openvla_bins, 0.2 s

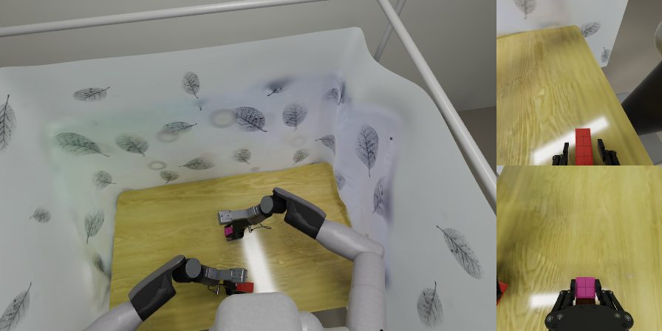R -75 255 1165, -61 48 62, -20 -86 47, 31. L -20 438 1099, 66 42 62, -11 87 -48, 50. Camera 1225, -2 -48 -88

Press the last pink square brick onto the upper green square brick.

128 129 130 128 128 128 0 128 128 128 128 128 128 182
